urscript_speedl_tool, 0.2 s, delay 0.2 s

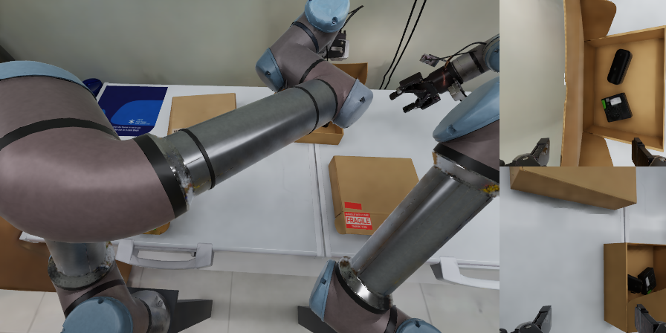R 508 601 594, -59 80 6, -80 -59 8, 88. L 148 473 604, 4 85 52, -8 53 -85, 88. Camera 750, -2 87 50, 100 2 0

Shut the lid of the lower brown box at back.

speedl(in_tool([0.000, 0.000, 0.000, 0.00, 0.00, 0.00]), a=5) # right
rq_move(0) # right
speedl(in_tool([0.004, 0.211, 0.066, -0.14, -0.02, -0.01]), a=5) # left
rq_move(0) # left
